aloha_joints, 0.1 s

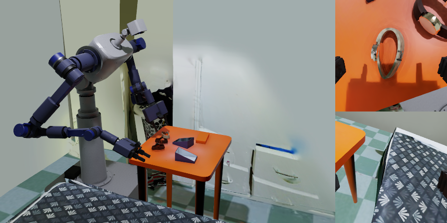R joints -84 68 106 -134 20 28 -9, 434 -420 113, 93 0 -37, 11 -96 27, 82. L joints 23 101 -20 -99 7 108 -34, 336 57 79, 41 -1 -91, -51 -83 -22, 82. Camera 1010 -1676 858, -32 88 -34, 94 34 0
[0.405, 1.766, -0.357, -1.729, 0.118, 1.882, -0.593, 1.00, -1.463, 1.195, 1.850, -2.331, 0.341, 0.487, -0.158, 1.00]

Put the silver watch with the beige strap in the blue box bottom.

[0.363, 1.807, -0.459, -1.661, -0.008, 1.922, -0.527, 0.77, -1.461, 1.190, 1.855, -2.332, 0.345, 0.491, -0.157, 1.00]
